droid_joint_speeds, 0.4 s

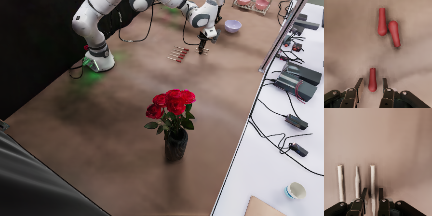R joints 25 51 20 -84 -21 131 47, 533 -52 15, -1 0 -100, 9 -100 0, 21. L joints 17 28 -38 -133 36 152 57, 469 328 15, -1 -1 -100, -96 27 0, 36. Camera 847 -1140 869, -29 48 -83, 86 51 0

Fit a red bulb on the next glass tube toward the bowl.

[0.00, 0.01, 0.00, 0.01, -0.01, 0.00, 0.00, 1.00, 0.00, 0.00, 0.00, 0.00, 0.00, 0.00, 0.00, 1.00]
